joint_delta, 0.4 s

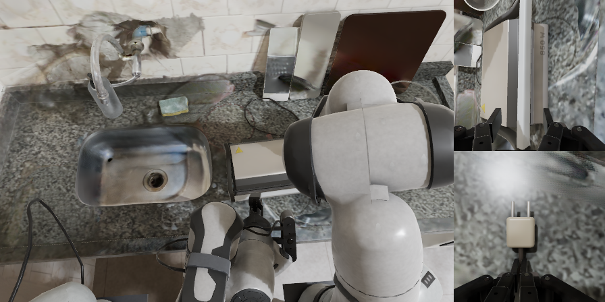R joints 34 30 -48 -140 31 149 117, 406 -480 19, -17 -8 -98, -39 92 -1, 5. L joints 30 -45 -102 -152 23 183 -17, 279 -147 133, 70 -19 -69, -71 -6 -70, 56. Camera 40 -44 973, 44 -3 -90, -7 -100 0

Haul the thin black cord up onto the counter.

R497487501486509507498495 L507488493506502504491499
